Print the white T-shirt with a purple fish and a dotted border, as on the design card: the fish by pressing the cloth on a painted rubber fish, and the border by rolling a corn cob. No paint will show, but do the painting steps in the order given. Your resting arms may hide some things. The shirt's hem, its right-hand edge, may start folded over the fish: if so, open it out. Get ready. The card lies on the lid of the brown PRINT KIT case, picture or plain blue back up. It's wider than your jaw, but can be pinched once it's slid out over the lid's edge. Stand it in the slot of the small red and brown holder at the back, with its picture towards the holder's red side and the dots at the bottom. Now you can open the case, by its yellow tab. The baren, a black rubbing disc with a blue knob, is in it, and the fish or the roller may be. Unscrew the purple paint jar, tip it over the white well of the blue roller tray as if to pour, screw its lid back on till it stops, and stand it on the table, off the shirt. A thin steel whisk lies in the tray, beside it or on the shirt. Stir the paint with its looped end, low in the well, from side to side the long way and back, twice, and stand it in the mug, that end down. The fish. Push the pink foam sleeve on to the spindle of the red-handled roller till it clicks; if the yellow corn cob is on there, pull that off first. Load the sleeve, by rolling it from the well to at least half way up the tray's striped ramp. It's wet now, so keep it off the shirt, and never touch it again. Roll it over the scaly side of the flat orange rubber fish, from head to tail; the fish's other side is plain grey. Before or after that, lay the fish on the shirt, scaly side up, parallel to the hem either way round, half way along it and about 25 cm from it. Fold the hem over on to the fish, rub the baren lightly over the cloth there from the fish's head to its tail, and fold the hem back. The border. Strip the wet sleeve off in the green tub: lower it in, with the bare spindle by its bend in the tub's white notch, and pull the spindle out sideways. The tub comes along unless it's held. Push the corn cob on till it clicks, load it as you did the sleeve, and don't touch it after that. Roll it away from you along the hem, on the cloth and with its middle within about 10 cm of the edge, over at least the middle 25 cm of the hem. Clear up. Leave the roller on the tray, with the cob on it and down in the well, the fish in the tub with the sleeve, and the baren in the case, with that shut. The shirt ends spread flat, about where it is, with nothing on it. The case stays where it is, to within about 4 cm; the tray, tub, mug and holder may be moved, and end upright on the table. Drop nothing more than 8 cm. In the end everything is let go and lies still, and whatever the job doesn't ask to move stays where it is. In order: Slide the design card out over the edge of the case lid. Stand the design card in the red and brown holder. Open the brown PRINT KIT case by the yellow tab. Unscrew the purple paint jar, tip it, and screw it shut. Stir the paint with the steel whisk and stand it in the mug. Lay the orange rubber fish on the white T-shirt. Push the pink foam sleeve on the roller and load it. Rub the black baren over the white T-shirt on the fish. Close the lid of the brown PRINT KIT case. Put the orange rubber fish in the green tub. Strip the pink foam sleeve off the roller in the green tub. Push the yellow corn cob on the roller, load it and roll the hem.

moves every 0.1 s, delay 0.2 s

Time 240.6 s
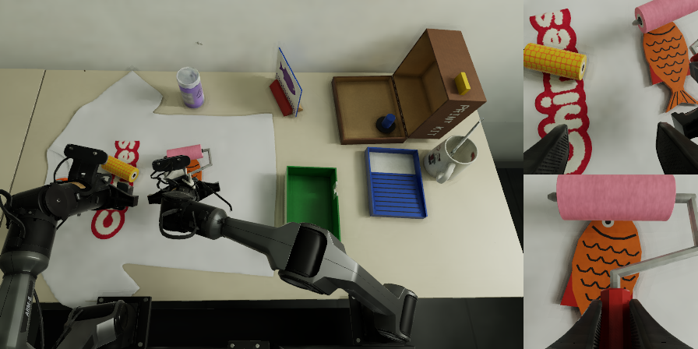C567 R460700329491583555598498519020 L428673317511588546598499479063

R495500501503499500490
R495500501503499501490
R496497501503500501490
R496493501503500501490
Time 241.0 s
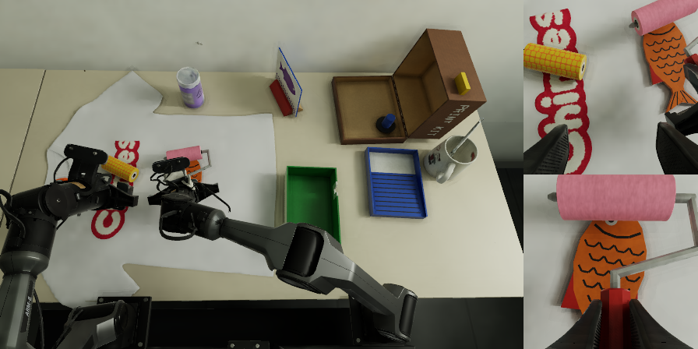C567 R459703329491583556598498519020 L428673317511588546598499479063

R496491501503499501490
R496490501503499501490
R496490501503499501490
R496490501503499501490
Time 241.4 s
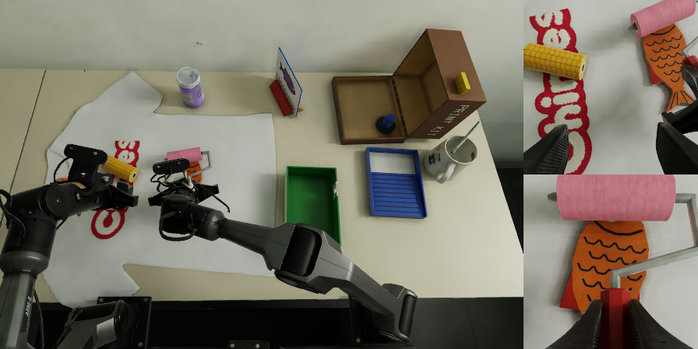C567 R459704329491583556598498519020 L428673317511588546598499479063

R497490501503500501490
R498492501
R499494501
R500495501
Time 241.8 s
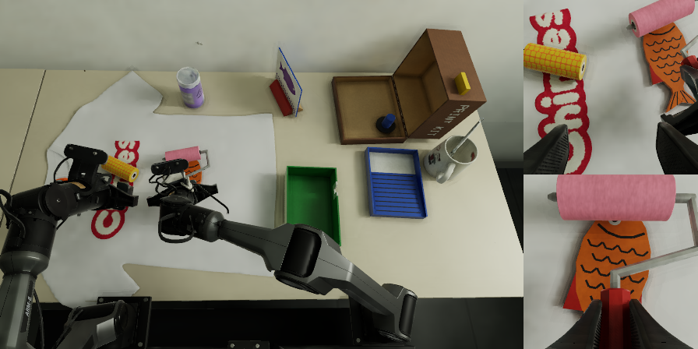C567 R458703329490581557598498519020 L428673317511588546598499479063

R501497501
R501498500
hold
hold
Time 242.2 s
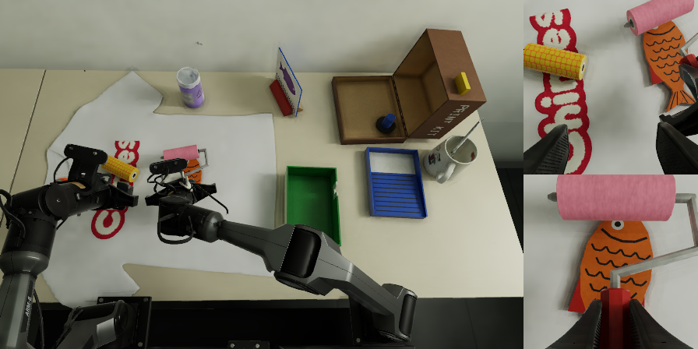C567 R457702329490581558598499519020 L428673317511588546598499479063

hold
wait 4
R500510501502500500490
R500519502504501501490
R500524502504502500490
